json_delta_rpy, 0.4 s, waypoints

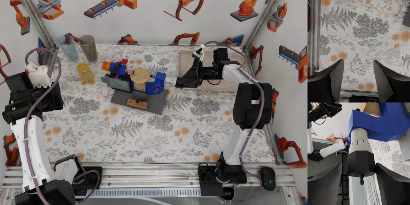R 352 -131 203, 3 99 -11, 31 -12 -94, 59. L 237 376 234, 71 6 -71, 9 -100 0, 52. Camera -172 7 954, 49 -2 -87, -1 -100 2

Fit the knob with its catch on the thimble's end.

{"right": {"position": {"x": -0.6, "y": -3.7, "z": -1.0}, "rotation": {"roll": 0.5, "pitch": 0.9, "yaw": -0.5}}, "left": {"position": {"x": -0.2, "y": -0.1, "z": 0.1}, "rotation": {"roll": 0.0, "pitch": 0.1, "yaw": -0.1}, "grip": 0.55}}
